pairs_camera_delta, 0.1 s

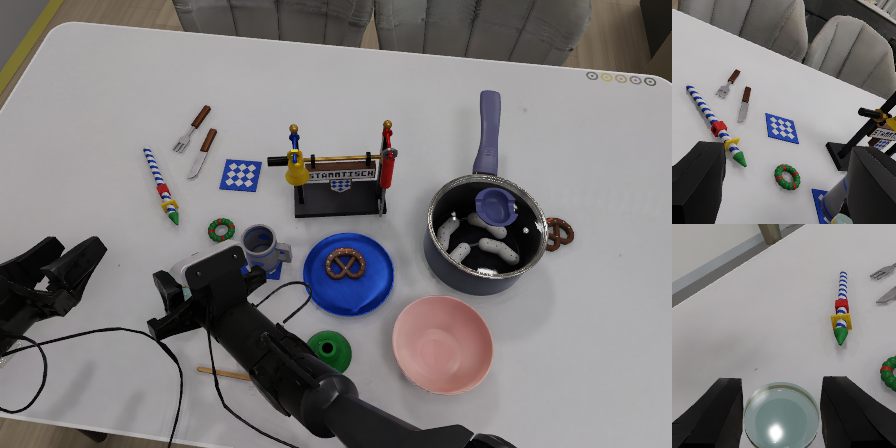R -202 64 652, -69 -42 59, 73 -38 58, 36. L -309 30 581, 38 -66 65, 87 1 -49, 59. Camera 698, 0 -50 -87

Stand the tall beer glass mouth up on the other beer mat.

R: position x=+16 y=-26 z=-28 rotation rx=-2.2 ry=-8.5 rz=+11.2 grip=-36 | L: position x=+22 y=-19 z=-31 rotation rx=+2.0 ry=+10.3 rz=-6.0 grip=+2
